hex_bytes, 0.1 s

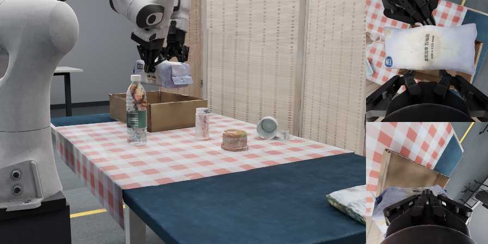R -133 93 1604, -22 84 49, -78 -45 43, 1. L -45 104 1698, -12 97 -21, -75 5 66, 69. Camera 319, 0 19 98, 100 0 0

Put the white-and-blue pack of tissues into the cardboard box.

81083588E80F7EF823FFA7D586C8587F97FC8212F6
